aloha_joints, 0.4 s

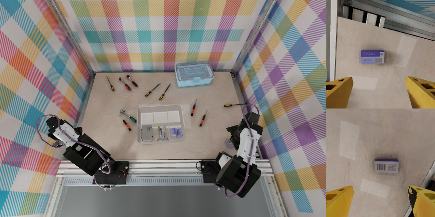R joints -32 56 38 -61 -1 43, 140 -395 87, 15 -9 -98, -96 -25 -13, 73. L joints 55 72 47 -56 1 -50, 132 485 91, 11 12 -99, 96 24 14, 70. Camera -162 6 950, 51 0 -86, 0 -100 -1
[0.958, 1.250, 0.820, -0.973, 0.026, -0.874, 0.76, -0.560, 0.980, 0.657, -1.067, -0.009, 0.746, 0.78]

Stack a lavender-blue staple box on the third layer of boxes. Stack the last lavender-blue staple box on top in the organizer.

[0.969, 1.239, 0.807, -0.968, 0.013, -0.876, 0.77, -0.560, 0.980, 0.657, -1.067, -0.009, 0.746, 0.79]
